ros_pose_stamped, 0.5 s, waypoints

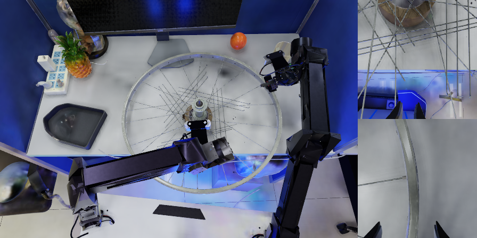R 531 -299 112, 26 14 -96, 45 -89 -1, 43. L 240 -48 137, 44 -8 -89, 12 -98 15, 11. Camera 12 -14 886, 40 7 -91, 11 -99 -2
right_pose: {position: {x: 0.5309, y: -0.2988, z: 0.1124}, orientation: {x: -0.962, y: -0.228, z: -0.144, w: 0.040}}
right_gripper: {position: 0.0433}
left_pose: {position: {x: 0.2396, y: -0.0476, z: 0.1373}, orientation: {x: 0.970, y: 0.077, z: 0.222, w: 0.059}}
left_gripper: {position: 0.0107}

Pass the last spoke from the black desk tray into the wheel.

right_pose: {position: {x: 0.5238, y: -0.3150, z: 0.1460}, orientation: {x: -0.965, y: -0.219, z: -0.139, w: 0.034}}
right_gripper: {position: 0.0441}
left_pose: {position: {x: 0.2313, y: 0.0129, z: 0.1500}, orientation: {x: 0.968, y: 0.077, z: 0.228, w: 0.064}}
left_gripper: {position: 0.0102}
